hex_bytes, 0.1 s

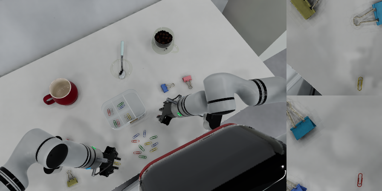R 65 755 185, -32 94 11, -32 0 -95, 21. L -92 753 16, 34 94 -8, 22 0 98, 22. Camera 806, 0 95 32, 100 0 0

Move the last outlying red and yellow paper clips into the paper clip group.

800800800800800800A4E804805805800800800A63
